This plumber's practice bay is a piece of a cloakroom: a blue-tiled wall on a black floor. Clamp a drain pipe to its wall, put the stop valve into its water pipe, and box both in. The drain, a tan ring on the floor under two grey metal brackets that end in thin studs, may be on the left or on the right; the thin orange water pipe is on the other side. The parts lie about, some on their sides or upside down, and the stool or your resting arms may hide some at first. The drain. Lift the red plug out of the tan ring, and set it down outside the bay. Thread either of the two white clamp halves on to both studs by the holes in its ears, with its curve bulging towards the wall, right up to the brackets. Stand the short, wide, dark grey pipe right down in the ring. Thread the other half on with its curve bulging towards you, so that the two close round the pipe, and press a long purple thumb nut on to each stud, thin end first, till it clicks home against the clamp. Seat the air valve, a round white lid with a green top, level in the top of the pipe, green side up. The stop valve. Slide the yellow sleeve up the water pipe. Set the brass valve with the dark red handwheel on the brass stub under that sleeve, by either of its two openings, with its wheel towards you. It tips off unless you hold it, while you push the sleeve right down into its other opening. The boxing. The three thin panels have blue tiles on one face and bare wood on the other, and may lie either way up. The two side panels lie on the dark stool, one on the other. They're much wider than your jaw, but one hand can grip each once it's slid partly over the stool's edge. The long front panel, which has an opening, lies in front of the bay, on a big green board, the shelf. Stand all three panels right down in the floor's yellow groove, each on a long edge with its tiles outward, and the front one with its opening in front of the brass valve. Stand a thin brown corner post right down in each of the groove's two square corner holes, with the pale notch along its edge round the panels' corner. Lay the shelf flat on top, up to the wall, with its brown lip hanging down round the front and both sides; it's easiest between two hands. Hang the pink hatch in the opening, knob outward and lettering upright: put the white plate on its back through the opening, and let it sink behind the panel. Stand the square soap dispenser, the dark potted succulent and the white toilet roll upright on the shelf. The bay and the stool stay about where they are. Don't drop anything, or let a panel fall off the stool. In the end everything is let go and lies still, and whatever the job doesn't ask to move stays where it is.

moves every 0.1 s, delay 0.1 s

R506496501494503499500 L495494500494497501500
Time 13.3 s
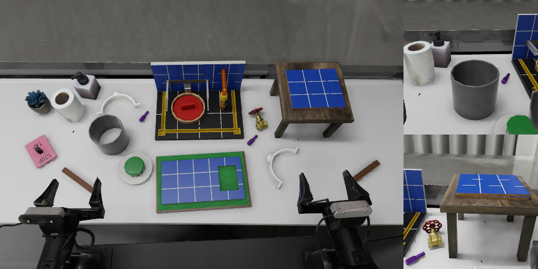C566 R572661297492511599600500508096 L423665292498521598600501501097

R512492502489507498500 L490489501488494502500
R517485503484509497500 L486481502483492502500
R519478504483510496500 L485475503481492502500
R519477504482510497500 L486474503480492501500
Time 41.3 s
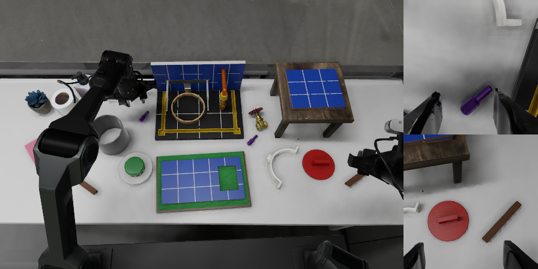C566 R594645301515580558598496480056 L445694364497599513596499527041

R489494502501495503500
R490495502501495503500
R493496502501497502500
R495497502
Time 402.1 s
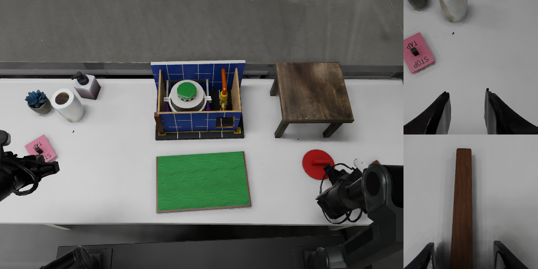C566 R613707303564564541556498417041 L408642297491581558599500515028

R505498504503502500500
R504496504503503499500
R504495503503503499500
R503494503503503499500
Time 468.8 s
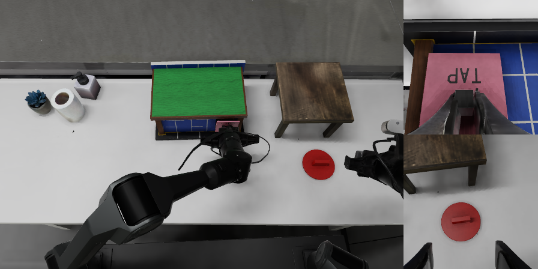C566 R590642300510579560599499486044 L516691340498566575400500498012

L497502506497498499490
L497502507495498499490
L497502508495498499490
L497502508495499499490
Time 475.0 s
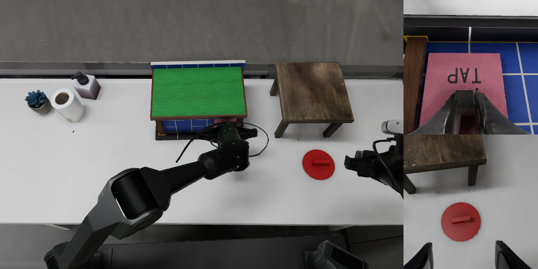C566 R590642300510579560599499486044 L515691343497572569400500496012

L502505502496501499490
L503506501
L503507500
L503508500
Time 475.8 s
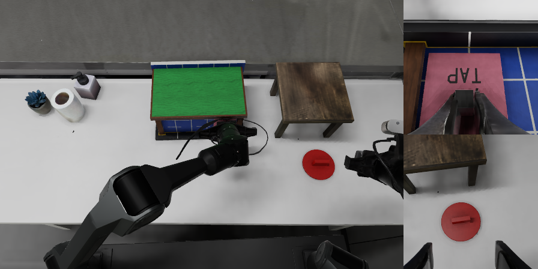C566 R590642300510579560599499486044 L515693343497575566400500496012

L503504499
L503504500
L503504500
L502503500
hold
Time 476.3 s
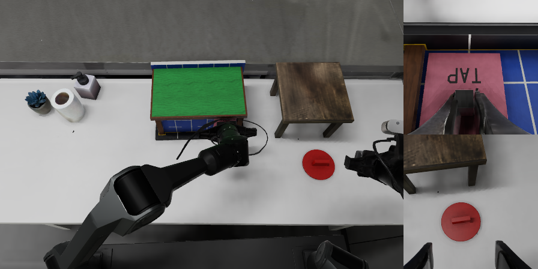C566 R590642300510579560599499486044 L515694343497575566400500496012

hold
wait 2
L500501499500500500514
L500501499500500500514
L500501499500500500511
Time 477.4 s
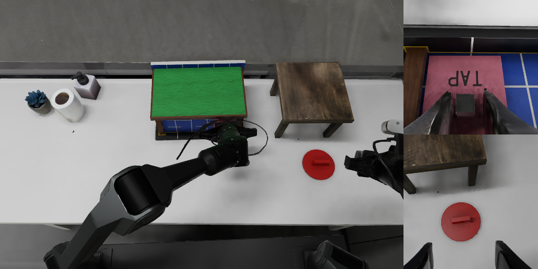C566 R590642300510579560599499486044 L515694343498575566400501496025

L494468481501499498500
L488455477501498495500
L474448481502497491500
L463447487502496489500
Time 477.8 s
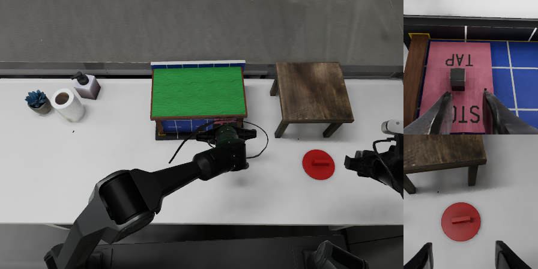C566 R590642300510579560599499486044 L514687339500575566400503496025

L456452488502496486500
L454456489503497485500
L456469494502495484540
L460479500502494484540
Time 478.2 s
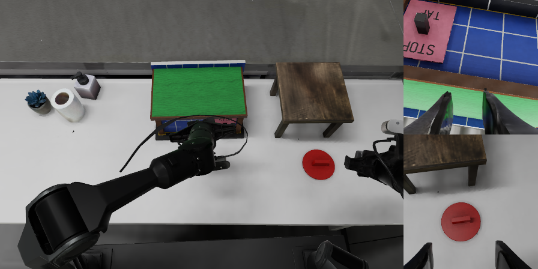C566 R590642300510579560599499486044 L497668333507572569402519491032

L469487504502495487540
L473495513501493486537
L474500521501490485524
L483503519500492488508
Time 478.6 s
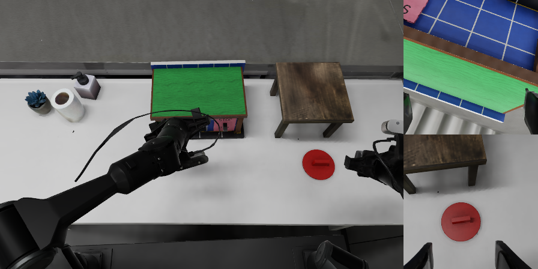C566 R590642300510579560599499486044 L484662334511569572408534482091

L482504520500492487500
L479504522500491485500
L485504517500493488500
L482503518500492486500
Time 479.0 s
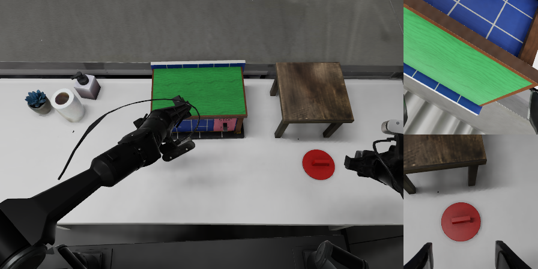C566 R590642300510579560599499486044 L476662339512567574415545473095

L478503519500491484500
L471503521500488480500
L469504520500487479500
L469501518501488479500
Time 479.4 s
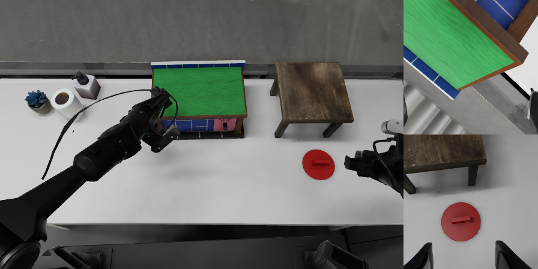C566 R590642300510579560599499486044 L464663345512564576429559461095

L469499518502488479500
L481498514502492484500
L481498512502492482500
L477499511503491480500
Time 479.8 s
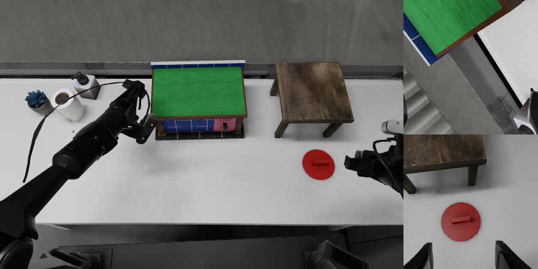C566 R590642300510579560599499486044 L451662349510560580447571454095

L472501511502488477500
L471503511501486475500
L477506510499487474500
L482508509498488473500
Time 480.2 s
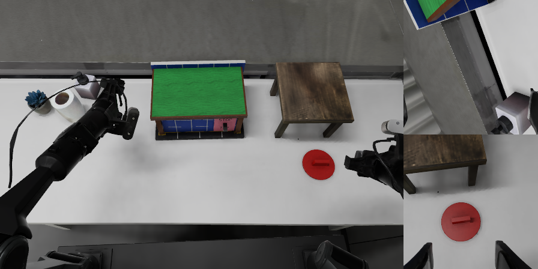C566 R590642300510579560599499486044 L439663350509556582467580449095

L486512507496489473500
L488517504494491474500
L486519504493490474500
L484518504494489474500
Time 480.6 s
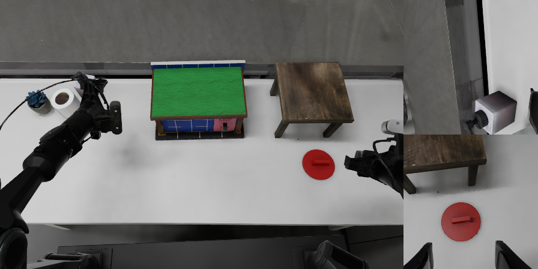C566 R590642300510579560599499486044 L431665351510555583494583445095

L482516505495487474500
L481515505496487474500
L481514504497486473500
L481513504497485472500
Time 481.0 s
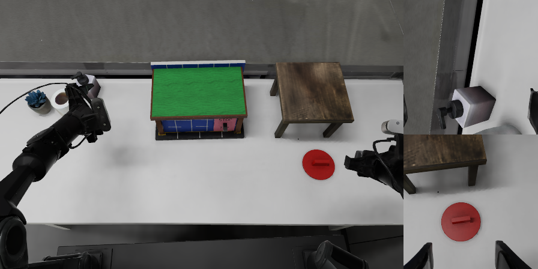C566 R590642300510579560599499486044 L423670350511556582518580443095

L481511504498485472500
L480510504498485472500
L481509503499485472500
L481509502499485471500
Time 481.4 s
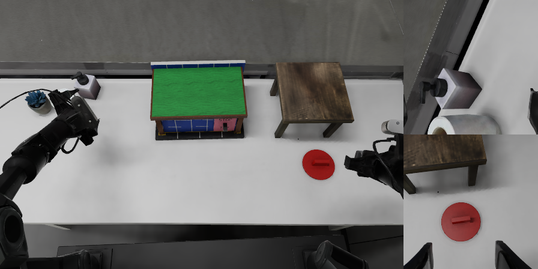C566 R590642300510579560599499486044 L415673349511556582544571446095

L481508501500486471500
L481507501500486471500
L482506500501486472500
L483505500501486472500
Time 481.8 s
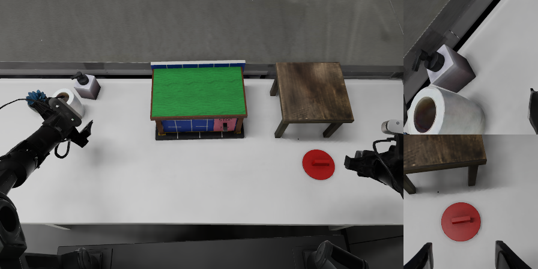C566 R590642300510579560599499486044 L408675346510555583568557454095

L483505499502486472500
L483504499502486472500
L483503499503487472500
L482502499503487472500
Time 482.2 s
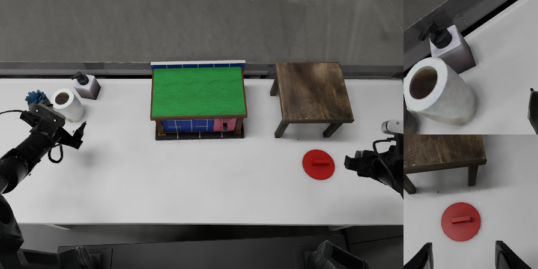C566 R590642300510579560599499486044 L401678343510553584585539465095

L481505504503486472500
L481508509502486472500
L484510516502488477500
L487508520503490482500
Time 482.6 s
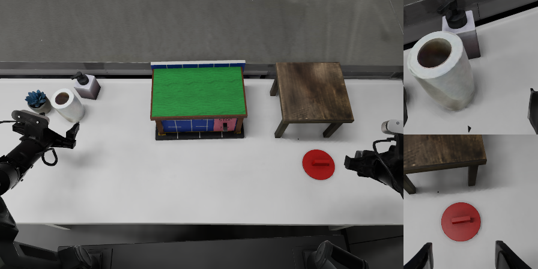C566 R590642300510579560599499486044 L395682342510553584596517478095

L490505522504492487500
L491503520504493489500
L492501519504493490500
L494500517504494491500
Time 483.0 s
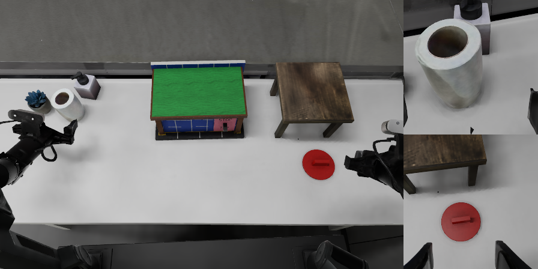C566 R590642300510579560599499486044 L392685345509554584598508484095

L495501517504494491500
L496501516504495492500
L496501516504495492500
L496499515505495493500
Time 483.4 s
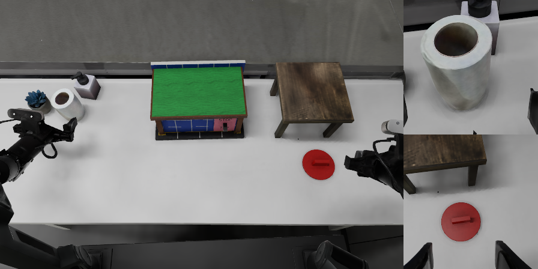C566 R590642300510579560599499486044 L390688347509555583599504487095

L497497513505496494500
L498496512505497494500
L499495511505497495500
L499494511505497495500
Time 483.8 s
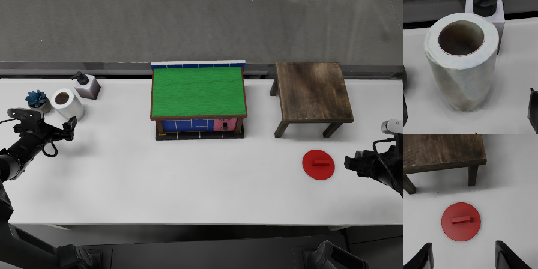C566 R590642300510579560599499486044 L390689348508555583599502489095

L500494510505498495500
L500494510505498495500
L501494509505498496500
L501494507504499497500
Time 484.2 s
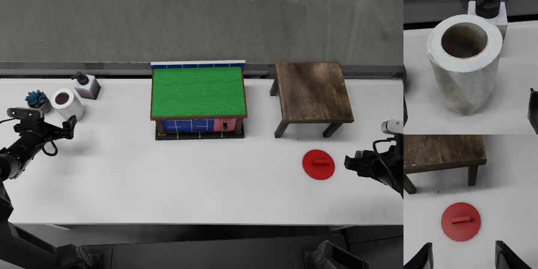C566 R590642300510579560599499486044 L389689348508554584599501490095

L501496504503500498500
L501497502
hold
hold
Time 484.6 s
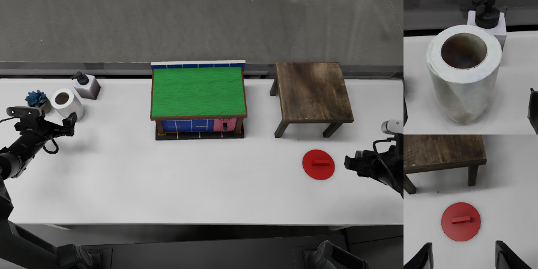C566 R590642300510579560599499486044 L390687350509551585600498491095

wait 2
L500505511500501501500
L501509521
L502510521500502501500
L502511518
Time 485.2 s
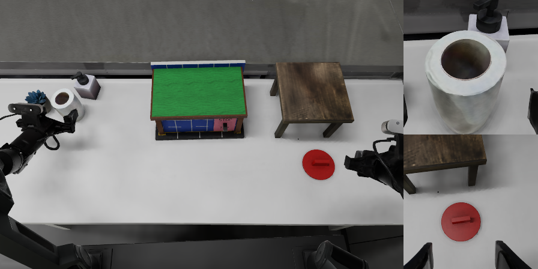C566 R590642300510579560599499486044 L390689354510550586599498490095

L502510516
L502509515500501501500
L501506510
L500504507
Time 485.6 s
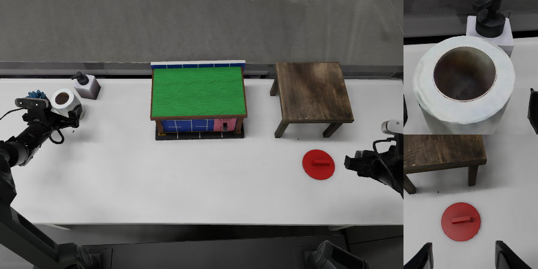C566 R590642300510579560599499486044 L390692360511550586599498489095

L501503507
L501503508
L501502507
L501502506
